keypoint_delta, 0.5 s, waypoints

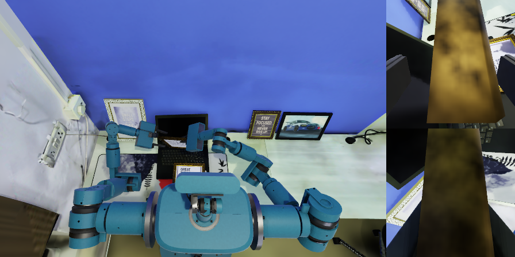R -52 1025 559, -62 74 27, -11 26 -96, 15. L -165 1061 583, 86 52 4, -11 25 -96, 71. Camera 1328, 0 85 53, 100 -1 0

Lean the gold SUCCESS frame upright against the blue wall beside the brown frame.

R577487527502524433510509461 L503490473522464492495507508
